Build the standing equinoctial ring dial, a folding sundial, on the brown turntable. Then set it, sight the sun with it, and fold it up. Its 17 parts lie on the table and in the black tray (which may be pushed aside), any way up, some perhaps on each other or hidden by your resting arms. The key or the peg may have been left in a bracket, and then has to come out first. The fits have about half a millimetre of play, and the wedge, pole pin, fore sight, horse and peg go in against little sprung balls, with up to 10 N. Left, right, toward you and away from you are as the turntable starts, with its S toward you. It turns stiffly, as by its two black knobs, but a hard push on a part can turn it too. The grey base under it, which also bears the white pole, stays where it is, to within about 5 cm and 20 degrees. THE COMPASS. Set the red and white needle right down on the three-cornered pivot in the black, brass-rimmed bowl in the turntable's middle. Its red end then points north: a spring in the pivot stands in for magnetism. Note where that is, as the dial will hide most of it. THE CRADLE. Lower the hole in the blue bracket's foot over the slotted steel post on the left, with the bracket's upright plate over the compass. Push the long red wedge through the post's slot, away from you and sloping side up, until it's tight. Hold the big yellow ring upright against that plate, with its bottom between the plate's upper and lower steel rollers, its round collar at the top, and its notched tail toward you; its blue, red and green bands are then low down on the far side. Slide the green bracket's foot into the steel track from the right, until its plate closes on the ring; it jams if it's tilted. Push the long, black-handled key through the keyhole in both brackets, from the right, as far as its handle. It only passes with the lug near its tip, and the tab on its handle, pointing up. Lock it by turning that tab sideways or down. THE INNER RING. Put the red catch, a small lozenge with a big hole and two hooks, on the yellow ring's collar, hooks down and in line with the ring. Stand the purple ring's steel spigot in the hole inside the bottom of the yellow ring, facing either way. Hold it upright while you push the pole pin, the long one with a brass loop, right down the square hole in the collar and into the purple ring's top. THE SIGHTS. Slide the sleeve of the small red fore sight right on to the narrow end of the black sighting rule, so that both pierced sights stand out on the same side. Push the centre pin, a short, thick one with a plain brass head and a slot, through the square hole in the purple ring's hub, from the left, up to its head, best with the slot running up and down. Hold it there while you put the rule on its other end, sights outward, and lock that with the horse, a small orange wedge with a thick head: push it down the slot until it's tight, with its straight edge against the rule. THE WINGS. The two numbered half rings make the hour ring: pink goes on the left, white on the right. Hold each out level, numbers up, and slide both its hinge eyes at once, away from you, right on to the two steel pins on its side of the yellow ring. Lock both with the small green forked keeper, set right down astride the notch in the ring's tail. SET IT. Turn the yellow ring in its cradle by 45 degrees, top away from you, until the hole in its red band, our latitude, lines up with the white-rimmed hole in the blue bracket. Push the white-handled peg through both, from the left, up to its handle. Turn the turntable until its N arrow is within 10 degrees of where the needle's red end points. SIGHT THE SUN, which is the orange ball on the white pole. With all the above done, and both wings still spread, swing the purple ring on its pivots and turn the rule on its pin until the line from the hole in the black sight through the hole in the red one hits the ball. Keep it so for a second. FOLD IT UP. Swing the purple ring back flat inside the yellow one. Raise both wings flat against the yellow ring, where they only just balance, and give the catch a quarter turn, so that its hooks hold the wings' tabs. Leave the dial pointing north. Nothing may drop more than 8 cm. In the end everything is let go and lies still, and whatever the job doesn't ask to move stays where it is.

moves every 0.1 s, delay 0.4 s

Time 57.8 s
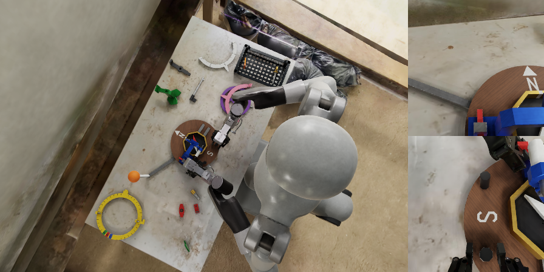C582 R517846283462571440415500553031e618781337 L483845261441572537553499585015e555783166

R508484512 L512484491
R510483513 L512482488
R500474505501499503495 L501486479500500501500
R489465496501498505495 L489490470500500502500
R482455490500497507500 L481493461
R479450491501498508500 L479495456499500502500
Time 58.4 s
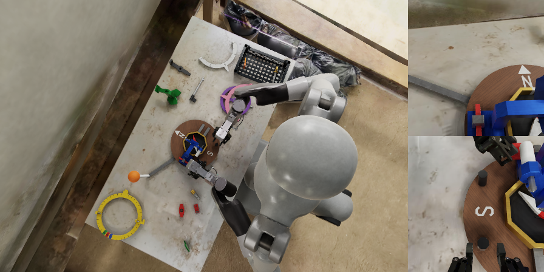C582 R519841287462571440415500553031e620779340 L487840259441572538554499584015e557780163

R480456494503500507500 L480500458498500501500
R481464496504501506500 L484505463499501499500
R484475498504502504500 L487505473499500499500
R486483499504502503500 L491505478498499499500e502492493
R490490499503502502500 L495503488e504496497
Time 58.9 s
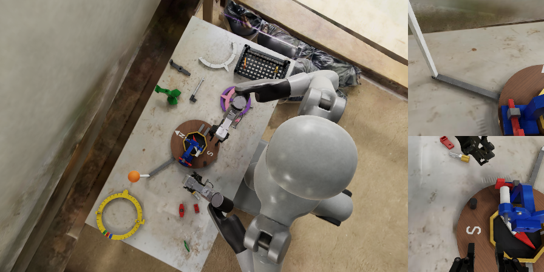C582 R513822285457568441415491551027e618777343 L480836242440570538554500584015e556771150

R493493498 L496503491
R497496497 L498501496
R499498498 L499500498
R501499498
R501499498
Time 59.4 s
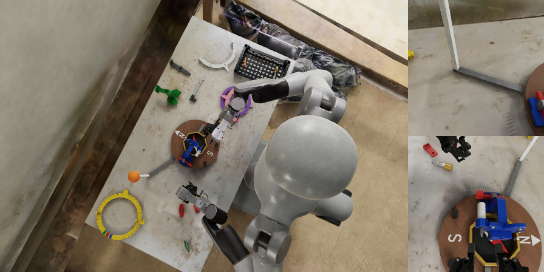C582 R506813286452570447417483554027e613778344 L476838231441572537554500584015e555765144

R500499498
R500499498
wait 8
R499502491499500497510
R498503483498500495510
R487512479496500493507
R479523479493500490500
R478523483494501492500
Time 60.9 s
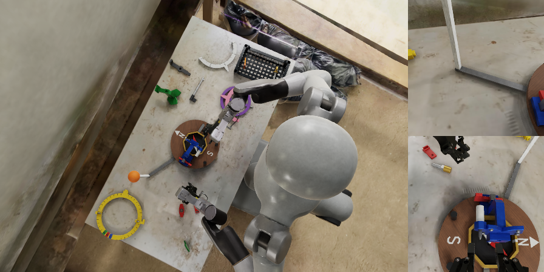C582 R506812285452570447417484554028e611779343 L475839231441572537554500584015e555765144

R482520488497501496500
R486518489
R489517489499500498500
R492514489
R492513491
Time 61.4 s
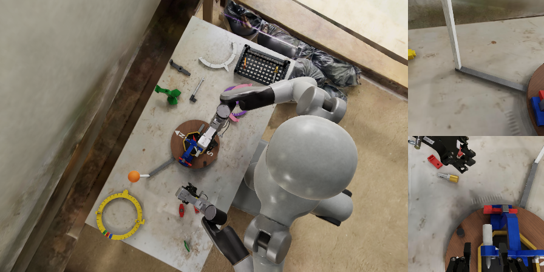C582 R499820275461571441416499555036e600784337 L475839231441572537554500584015e555765144

R494510493
R496507495
R498504498500500500464
R499502500500500500464
R500501501500501500478
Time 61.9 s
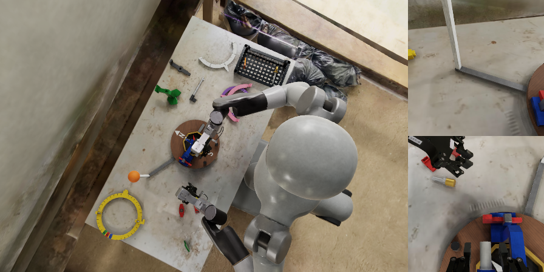C582 R494828270463571440416502555036e594786333 L475839231441572537554500584015e555765144

R500501501500500500488
R500501501500500500488
R500501501500500500488
hold
hold
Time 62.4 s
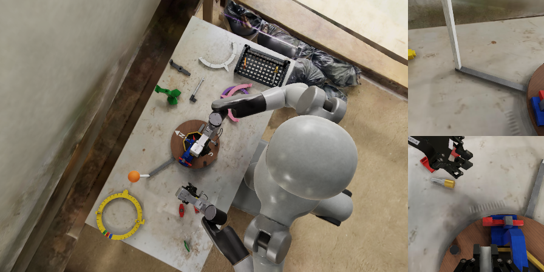C582 R493829269463571440416502554014e593787331 L475839231441572537554500584015e555765144

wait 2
R497501496
R494501492
R492500489
R493500489
R495500492
R496501494
R496500494
R496500494
R496500494
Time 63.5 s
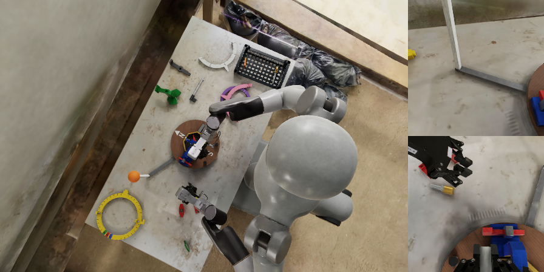C582 R491829265463571440416502554013e591788329 L475839231441572537554500584015e555765144

R496500494
R496500494
R497500496
hold
hold
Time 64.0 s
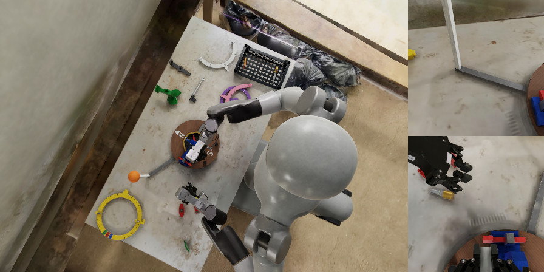C582 R489829262463571440416502555013e588788328 L475839231441572537554500584015e555765144

hold
R503503493500500501490 L496500493
R505506486499499502490 L493500486
R512510475498497502490 L490501477
R515513469498497502490 L488502471
R521517462497497502490 L489502474
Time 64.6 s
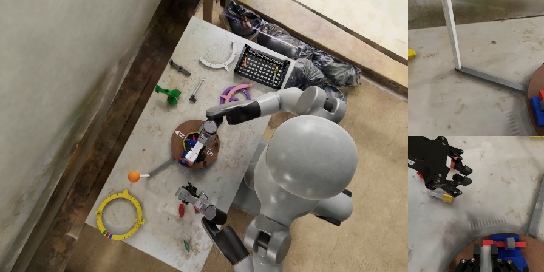C582 R488830261462571441416501555013e588788326 L475838230441572537554500584015e555764144

R524519459496498503490 L492502481
R530521457495499502490 L496501489
R534523456494500501490 L498501492
R532521463494501501490 L499501496
R529518471495501500490 L500501498
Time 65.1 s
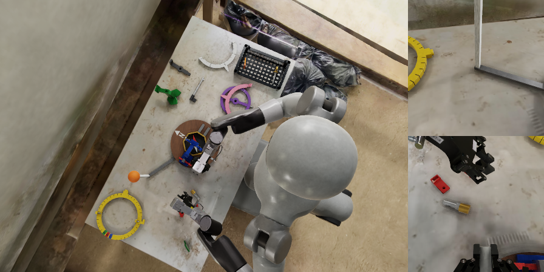C582 R494835247460567437414498552013e593791320 L470838220441572537554500584015e553758139

R517517485497500499490
R507517494
R500512499
R500507500
R499503500
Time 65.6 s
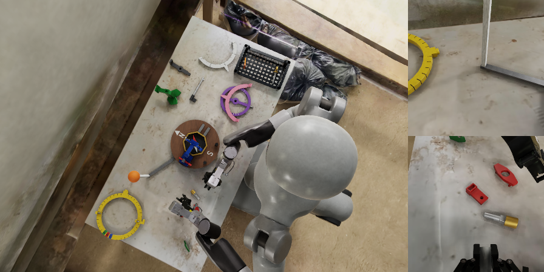C582 R507845230458560432415499552013e604792312 L469838217441572537553500585015e553757138

hold
hold
hold
hold
hold
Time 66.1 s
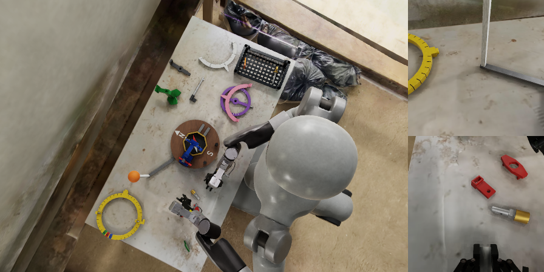C582 R508850229458560432415500552013e604792311 L469838217441572537554500584015e553757138

hold
R500503500
R500505500
R500507500
R499505500
R500505500
R500506500
R500505500
hold
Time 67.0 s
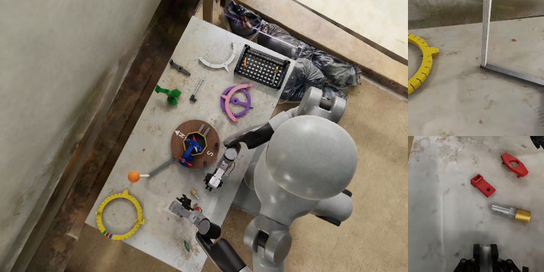C582 R508852229458560432415500552013e604792310 L469838217441572537554500584015e553757138

hold
hold
hold
R500500500500501500514 L493498497497504500515
R500500500500501500508 L486497493494507500515
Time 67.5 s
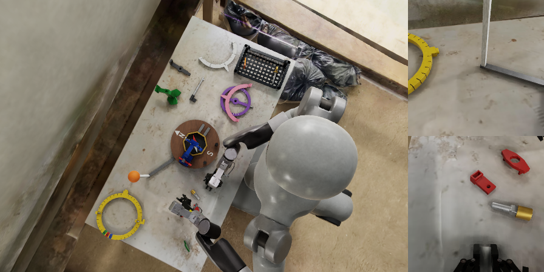C582 R508854229458560432415500552013e604793310 L469838217441572537554500584015e552756138

R505495505500500500505 L473492492488512503510
R508490511 L467491494484517505500
R510490514 L466491499482520508500
R510491513 L469493502480521508500
R508494509 L473494503479520507500
R506497506 L473492502478520507500
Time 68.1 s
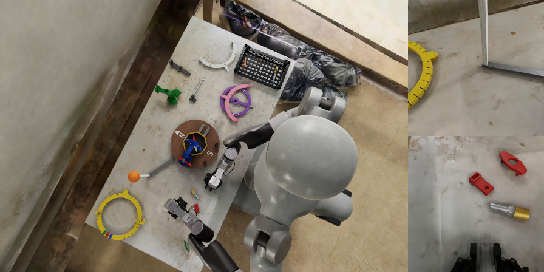C582 R508852230457559432415500553021e605792311 L462837214446576536565511575029e544753137

R504499503 L476492501478520505500
R503500501 L476491499478519504500
R502501501 L476491495477518503500
R502501501 L476491493478518501500
R502501501 L476490490479517500500
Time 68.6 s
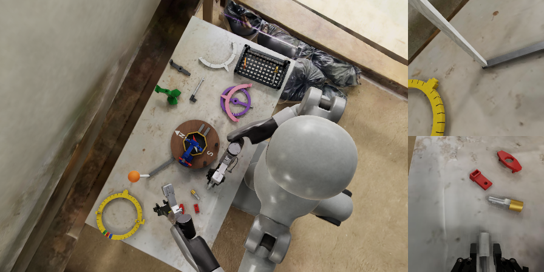C582 R511848235457559432415499553021e609791314 L449835214449582525584541535029e525749139

R502501500 L476489487479516500500
R502501500 L477489484478517498500
R502501500 L476489481478518497500
R502501500 L474488477479519496500
L474488473479518494500
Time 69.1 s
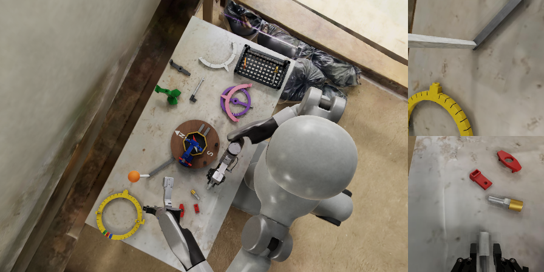C582 R511848235457559432415500553021e609791315 L439832209454588505587547486029e511745145

L471487469479518493500
L470486468480519493500
L471487468482518494500
L474489472485516494500
L480492481489512496500
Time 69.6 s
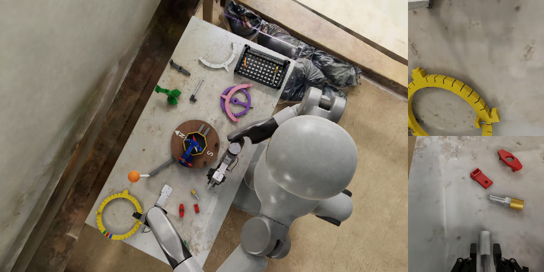C582 R511848235457560432415500553021e609791315 L427828195461590483578523442029e502741150

L485494489492508499500
L491497495495505499500
L495498498497504499500
L497499499
hold
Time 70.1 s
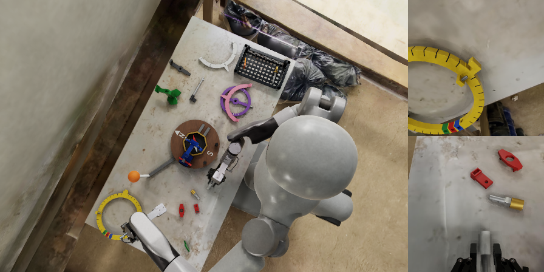C582 R511848235458560432415500553021e609791315 L415822181463587469559496419029e497739154

hold
hold
L496509502500500501512
L494518502500500502512
L497535500500501501508
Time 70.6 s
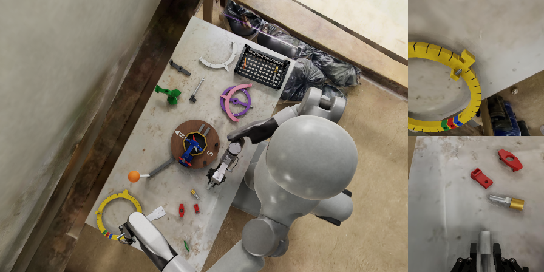C582 R511848235458560432415500553021e609791315 L413822180463587467555492417029e496739155

L499546498
L505544496
L508536497500500498500
L506528495
L504523496
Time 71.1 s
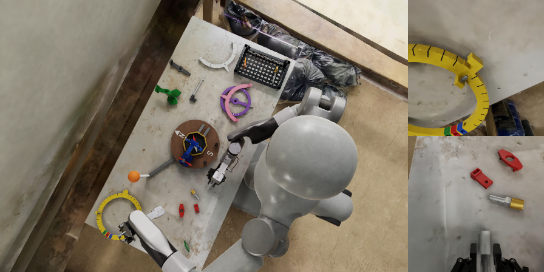C582 R511848235458560432415500553021e609791315 L410831180460586468555494417041e496742158

L500519496
L497517496
L497512497
L498508498
L499504499499500499460
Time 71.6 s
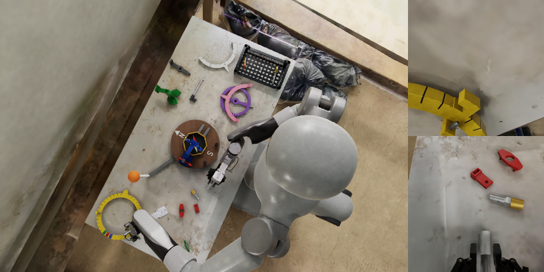C582 R511848235458560432415500553021e609791315 L412846177461586468555494417041e495749162

L501502500499500499460
L500500502500500500471
L500500501500500500480
L500500501500500500480
L500500501500500500480
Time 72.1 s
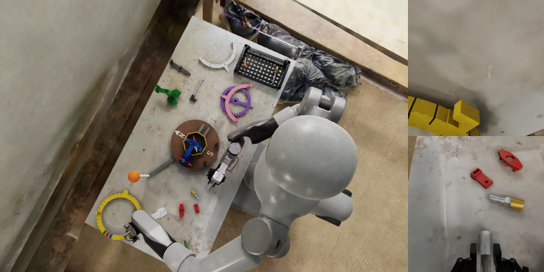C582 R511848235458560432415500553021e609791315 L411851176462586467555493417024e495751165

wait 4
L500492500
L500483500
L498474500
L497469501
L500463505505500501490
L502458509508500500490
L504449516512499501490
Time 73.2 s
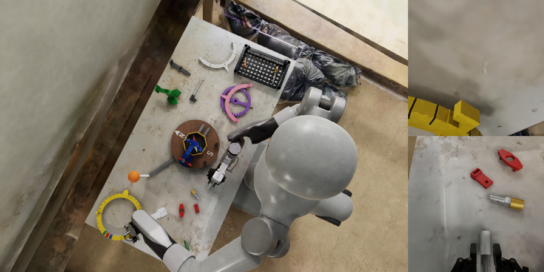C582 R511848235458560432415500553021e609791315 L412847176463586466555491417020e495749163

L506443524517498503490
L507441528519497505490
L509442529519496506490
L512444532521497507490
L513446533523497508490
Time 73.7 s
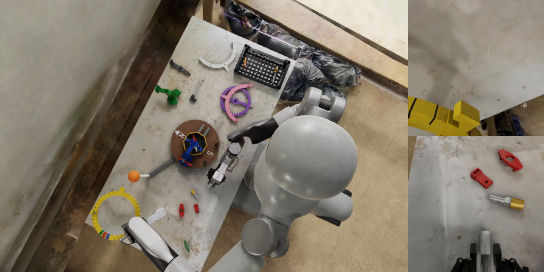C582 R511848235458560432415500553021e609791315 L415827182464591479556503417020e499739153

L515449533523498508490
L516451534523499509490
L519453535524499510490
L521453536524500511490
L524457538524502511490
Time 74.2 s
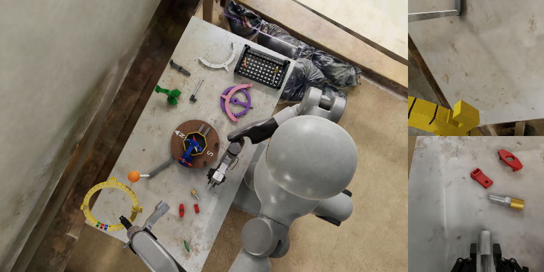C582 R511848235458560432415500553021e609791315 L421799200455588513559540430020e510726140

L525460539524503511490
L528466541523506509490
L529469544523508509490
L529476549520510507490
L530482552517513505490
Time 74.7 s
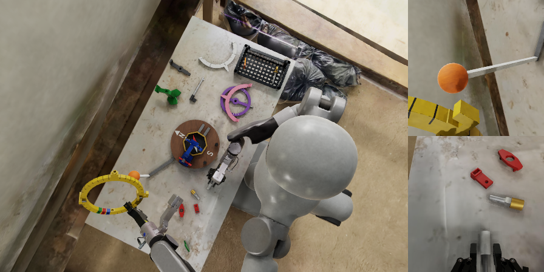C582 R511848235458560432415500553021e609791315 L431775221440563550547578458020e522713133

L531491556513516502490
L532501557509518498490
L531512554504519494490
L531521549500519491490
L531530541498517489490
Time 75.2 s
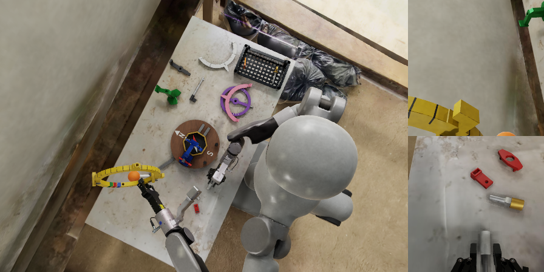C582 R511848235458560432415500553021e609791315 L446762246446532578531594483020e522713133

L531535536496516487490e481545522
L533541530494515487490e485544523
L533543526495513487490
L534545522494512487490
L535546519494512488490
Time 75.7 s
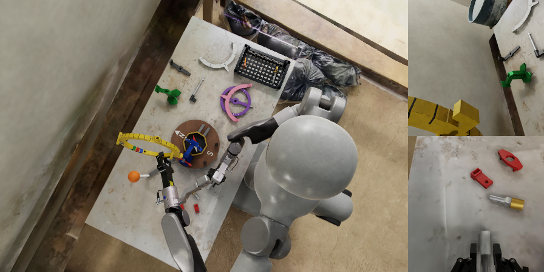C582 R511848235458560432415500553021e609791315 L463774270481538591538588472020e509731141

L533538519496510490490
L530532519497508491490
L524518518500506493490e500523519
L518507517502504495490e502519514
L510500513503502497490
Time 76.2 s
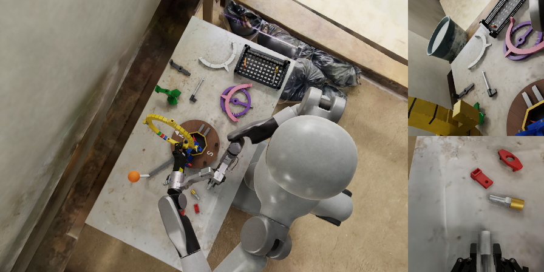C582 R511848235458560432415500553021e609791315 L481798281512550586548573451020e503749153

L505498508503501499490
L502498504
L501498502
L500498501
L500498501
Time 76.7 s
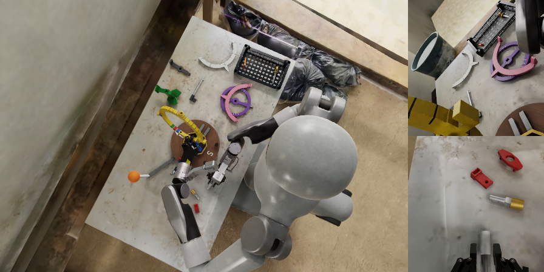C582 R511848235458560432415500553021e609791315 L491806288524548584551568447020e503757160

L500497501
L499498501
hold
L500498501
L500498500
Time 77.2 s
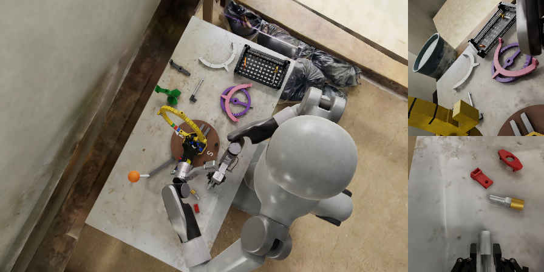C582 R511848235458560432415500553021e609791315 L491806289524547585551568448020e503758161

hold
L499498501
L499498501
L499498501
R502495507 L500498501
R504489515499499501500 L500498501
R512479525498497502500
R519471531498496503500
R525466534498494504500
R530464534498493505500
R530464537498493505500 L507501503502501499490
R531464537497493504500 L515503506505503499490
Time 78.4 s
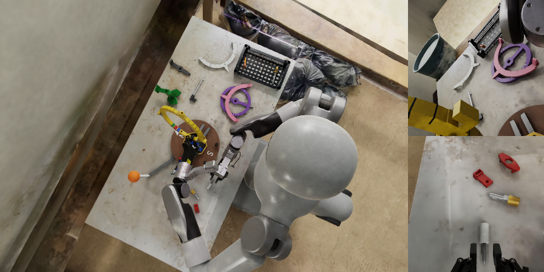C582 R515842242459557429413500550021e614788321 L491806289524547585551568448020e503758161

R524465542498495503500 L529516503508503497490
R520467546498497503500 L538527499510502495490
R509471552499501502500 L536536490506498494490
R501477556500504500500 L527537484503495493490
R489483557500507500500 L518530483501495494490
